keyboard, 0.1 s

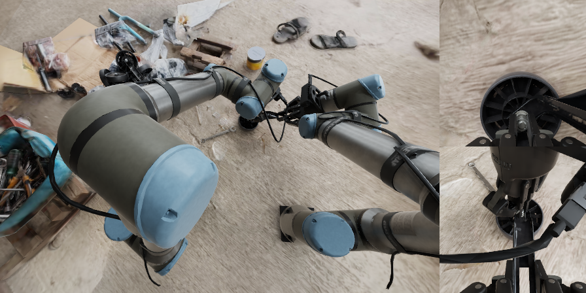R 251 652 349, -63 77 13, 21 0 98, 25. L 125 713 377, -8 100 1, 59 5 -81, 14. Camera 770, -3 95 31, 100 3 0

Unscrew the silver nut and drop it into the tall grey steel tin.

R> x25 L> r2 x14
